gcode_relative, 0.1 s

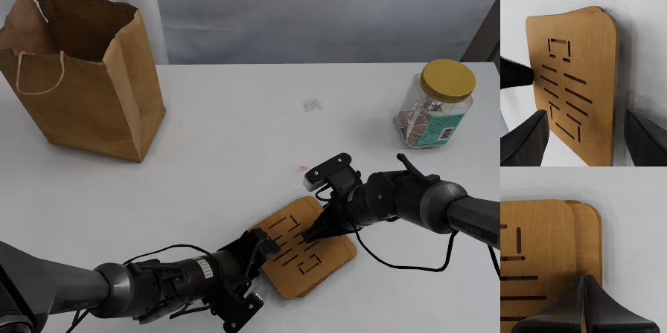R 335 -125 33, 28 24 -93, 54 -84 -5, 0. L 255 -7 44, 43 -64 -63, -36 52 -77, 56. Camera 5 0 721, 54 2 -84, 2 -100 -1

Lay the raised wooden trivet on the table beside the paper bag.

T2 G91 G1 X0.0 Y0.0 Z0.0 A0.0 B0.0 C0.0 S55.8
